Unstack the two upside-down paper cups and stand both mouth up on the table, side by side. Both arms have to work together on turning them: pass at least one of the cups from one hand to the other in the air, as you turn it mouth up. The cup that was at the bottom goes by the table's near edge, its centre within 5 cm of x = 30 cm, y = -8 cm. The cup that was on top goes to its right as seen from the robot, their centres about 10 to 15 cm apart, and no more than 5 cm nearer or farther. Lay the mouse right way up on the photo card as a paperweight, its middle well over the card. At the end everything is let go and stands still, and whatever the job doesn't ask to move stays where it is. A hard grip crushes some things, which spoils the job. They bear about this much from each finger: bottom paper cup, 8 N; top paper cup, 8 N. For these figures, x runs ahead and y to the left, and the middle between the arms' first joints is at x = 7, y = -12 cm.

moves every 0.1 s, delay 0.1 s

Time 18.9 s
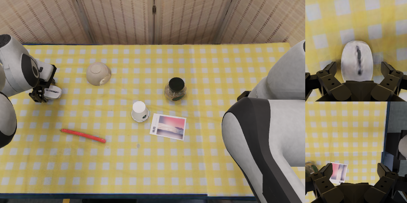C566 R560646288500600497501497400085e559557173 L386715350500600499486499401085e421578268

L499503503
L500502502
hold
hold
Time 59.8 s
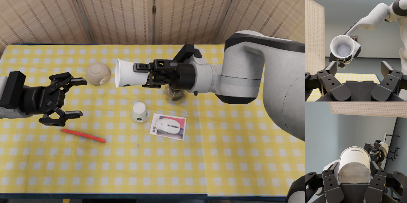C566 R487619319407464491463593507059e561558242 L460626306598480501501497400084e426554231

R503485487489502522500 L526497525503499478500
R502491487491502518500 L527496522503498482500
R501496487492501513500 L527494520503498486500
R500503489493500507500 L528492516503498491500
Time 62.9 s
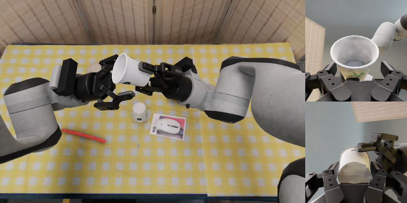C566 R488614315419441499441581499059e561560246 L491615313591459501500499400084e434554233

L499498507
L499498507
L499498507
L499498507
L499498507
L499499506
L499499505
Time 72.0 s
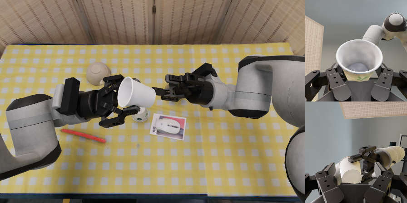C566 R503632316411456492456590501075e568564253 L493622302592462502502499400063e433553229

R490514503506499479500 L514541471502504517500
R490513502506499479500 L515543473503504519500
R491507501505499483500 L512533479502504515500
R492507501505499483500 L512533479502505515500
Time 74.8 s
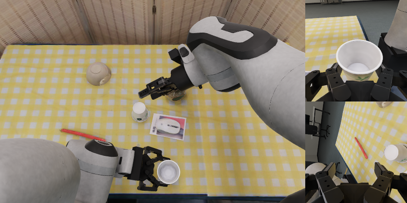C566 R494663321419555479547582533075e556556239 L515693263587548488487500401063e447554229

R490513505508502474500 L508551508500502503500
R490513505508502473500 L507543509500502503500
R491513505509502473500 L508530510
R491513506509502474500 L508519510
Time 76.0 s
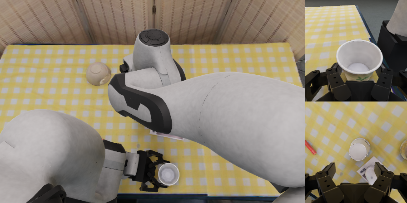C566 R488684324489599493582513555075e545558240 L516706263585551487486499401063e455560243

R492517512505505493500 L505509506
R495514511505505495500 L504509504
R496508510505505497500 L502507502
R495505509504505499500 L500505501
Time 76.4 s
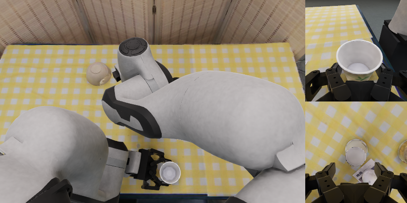C566 R487690325499600496582503557075e541561245 L517708265585551487485500401063e456561244

R494503507504505500500 L499503501
R494503507504505500500
R494504507504506500500
R494504506504506501500
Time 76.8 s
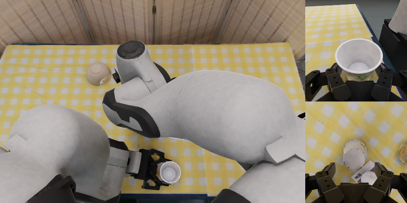C566 R487693325501600497582502557075e540563246 L517708265585551487485499401063e456562245

R494502506504505501500
R494499506504505501500
R495497506504505501500
R495495506504505501500
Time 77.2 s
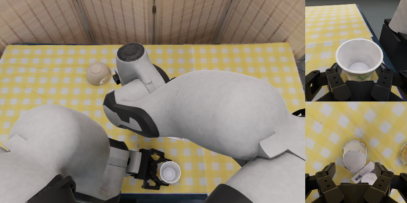C566 R487695325501600497582501557075e540563248 L517708265585551487485500401063e456562245

R495495506504505501500
R495495506504505501500
R495495506504505501500
R495495506504506501500
R495495504503505501500
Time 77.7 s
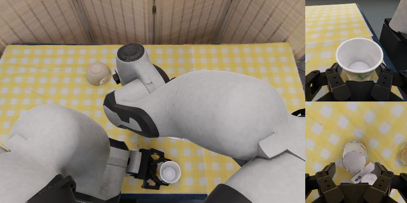C566 R487695326500600498583501555075e539564247 L517709265585552487485500401063e456562245

R497496502502503500500
R498496501
R499496501
R499496501
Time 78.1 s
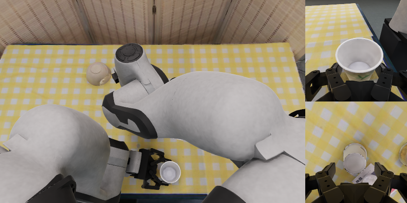C566 R486695326500600499584500554075e539564247 L517709265585552487485500401063e456562245

R500497501
R500497500
R500497500
R500497500
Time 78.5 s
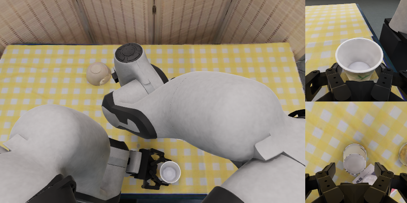C566 R486695327500600500584500553075e539564247 L517709265585552487485500401063e456562245

R500497500
R500498499
R501498499
R501498499
R501498499
R501498499
R501498499
R501498499
R500502499500500501488 L500500499500500500522
R500505499500500501488 L500500499500500500522
R500513498500500500488 L500499500500500500521
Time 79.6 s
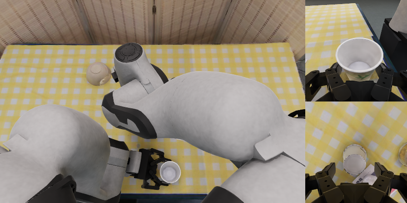C566 R486694327500600500585500553069e539564247 L517709265585552487485500401071e456562245

R501521498 L499498500500500500508
R501527498 L492492501
R501530498 L485486502
R501526498 L474477504
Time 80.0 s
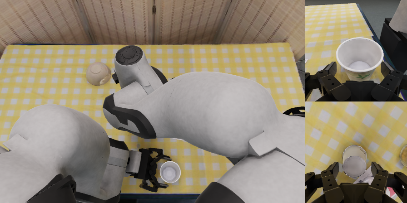C566 R486698327500600501585500553063e538565249 L517709265585552487485500401085e456562245

R500520498 L466466504
R500513499 L469464502
R500508499 L469456502499498496500
R500505500 L469451500498498495500
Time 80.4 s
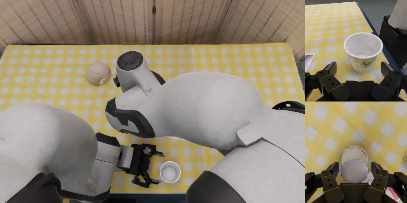C566 R486703327500600500585500553063e537567251 L509706269584553486483501401085e452560243

R500504500 L471452499498499494500
R500504499 L471449501498498493500
R500504499 L471447502498498492500
R500504499 L472446502498499492500
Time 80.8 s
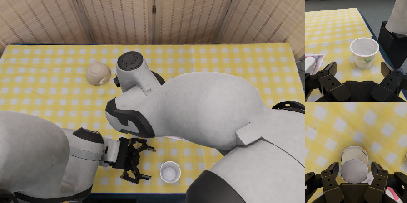C566 R486703327500600500585500553063e537567251 L501696272585550486483501401085e444555236

R500504499 L479457498498499494500
R500504500 L482460497498499494500
R500504500 L484464494498499494500
R500504499 L485465493498499494500
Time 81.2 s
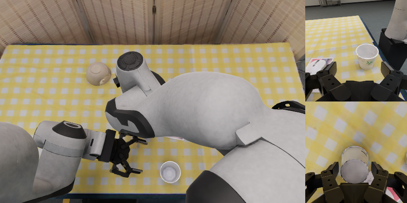C566 R486703327500600500585500553063e536567251 L494686276588545487484503401085e438552228

R500503500 L485467494498499495500
R500503500 L487470493498499496500
R500503500 L490473492497499496500
R500503500 L492476491497500497500
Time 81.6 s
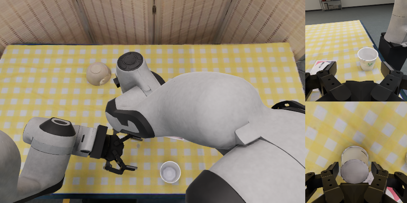C566 R486703327500600500585500553063e536567251 L491681278589543487484503401085e435551225

R500503500 L493478490497500497500
R500502500 L493479490498500497500
L492478491498500497500
L492478492498500497500
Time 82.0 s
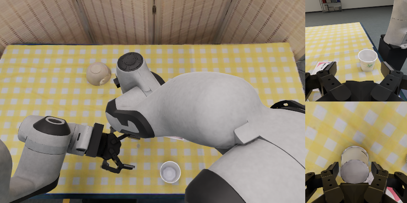C566 R486704327500600500585500553063e536567252 L489679278590542487484503401085e434551223

L494480492498500497500
L496482491498500498500
L497485491498500498500
L498486490497500498500
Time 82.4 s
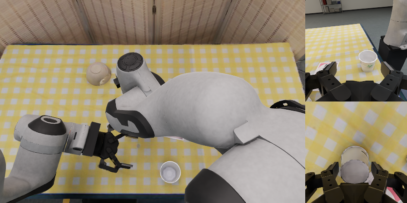C566 R486704327500600500585500553063e536567252 L488677279590541487484504401085e433551221

L498486490497500498500
L498486490497500498500
L498487490
L498487490
L498487490
L498487490
L498487490
L498488492
L499491493
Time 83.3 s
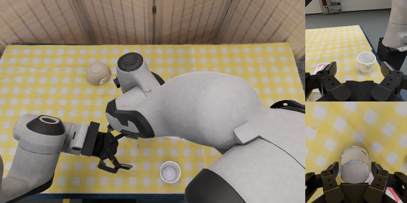C566 R486704327500600500585500553063e536567252 L487675277591539486484501401085e433551220

L500494494
L501497495
L501499496
L500499497
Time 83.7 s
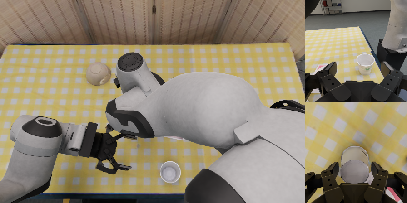C566 R486704327500600500585500553063e536567252 L487674277591538487485502401085e432550218

L500500497
L500500497
L501500497
L501500497
L501499497
L501499497
L501499497
L501499497
L501499497
R501500499500500500483 L501499498
R501500499500500500483
R500502499500500500483
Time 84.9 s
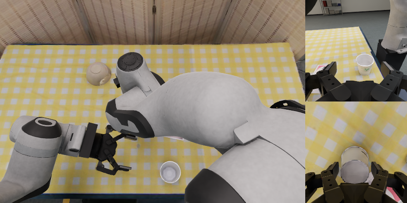C566 R486704327500600500585500553049e536567252 L487673276591538487485502401085e432550217

R500504500
R500507500
R500510500
R500510501
R499512501
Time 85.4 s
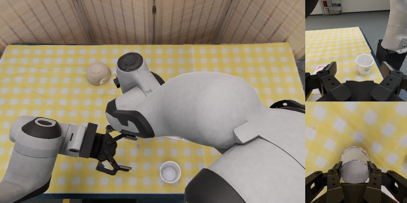C566 R486705327500600500585500553046e536568252 L487673276591538486485502401085e432550217

R499512501
R499512502
R499512502
R499512502
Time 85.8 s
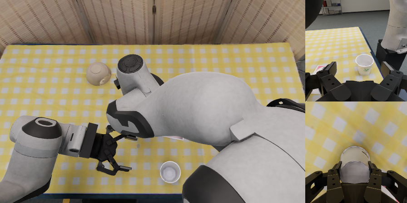C566 R486706327500600500585500553046e536568253 L488673276591538486485502401085e432550217

R499513502
R499514502
R499515502
R499516502
R499516502
R499516502
R499517502
R499517502
R499517502
R499514502
R499511502
R499508502
R499505502
R499504502
R500501502
R500498501
R500495501
R500492501
R500490500
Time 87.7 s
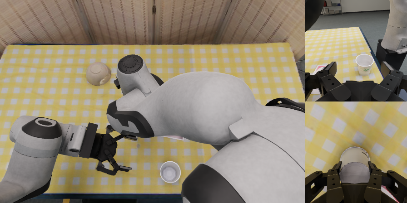C566 R485706327500600501585500553046e536569253 L488673276591538486485502401085e432550217

R500488499
R501486497
R502485496
R502484495
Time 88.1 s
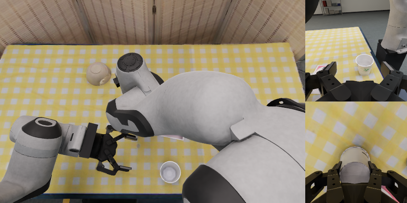C566 R485704329500600502585499553046e536568253 L488673276591538486485502401085e432550217

R502485494
R502485494
R502485493
R502485493
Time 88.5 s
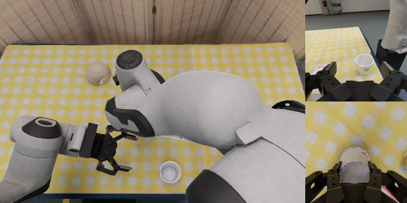C566 R485701329500600502585499553046e537567251 L487673276591539486485502401085e432550217

R502484493
R502484493
R501484492
R501487492
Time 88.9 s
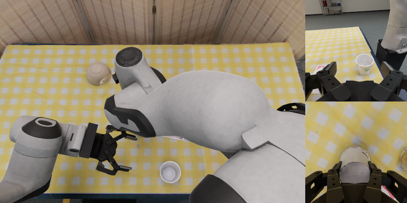C566 R485698329500600502585499553046e537566250 L487673276591539486485502401085e432550217

R500490492
R500493492
R500495491
R500496491497500501500
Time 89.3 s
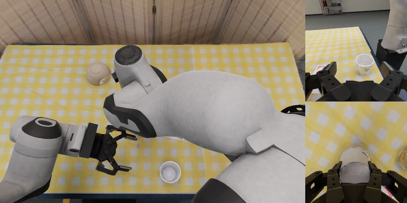C566 R485697329500600502585498553046e538565249 L487673276591539486485502401085e432550217

R501496492
R501496492
R500496491
R500496491
R499496491
R499496491
R499496491
R500496491
R500496491
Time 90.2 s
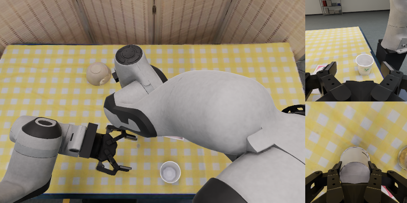C566 R486697329500600502585499553046e538565249 L487673276591539486485502401085e432550217

R500496492
R500495493
R500495493
R500496494
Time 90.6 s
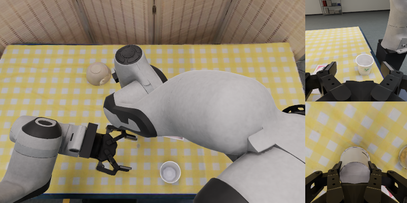C566 R486697329501600501585499553046e538565249 L487673276591539486485502401085e432550217

R500497494
R500498494
R500498494
R500498494
R500498495
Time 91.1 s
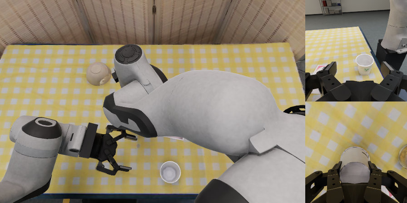C566 R486697328500600501585499553046e538565249 L487673276591539486485502401085e432550217

R500498495
R501498496
R501499497
R501499497
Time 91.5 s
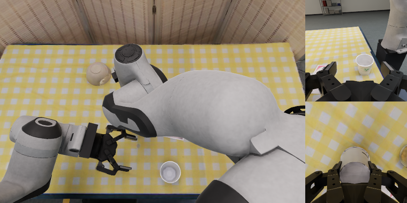C566 R485696328500600500585500552046e539564249 L487673276591539486485502401085e432550217

R502500497
R502496496499499503500
R502492496498500506500
R502483494496501513500
R503475493495501518500
R505469493495502522500
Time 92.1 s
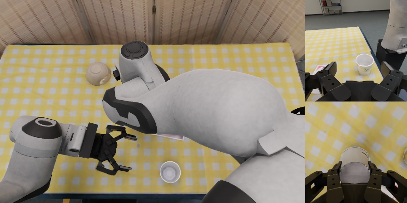C566 R484693327489599496586512550046e541563247 L487673276591539486485502401085e432550217

R508465492495502523500
R508465490494502523500
R507465489494502523500
R505466489494503523500
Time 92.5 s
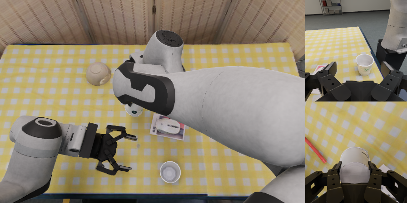C566 R484683326466594490582534546046e547560244 L487673276591539486485502401085e432550217

R504467490494503524500
R504468491494503524500
R505468491494503524500
R505468492494503524500
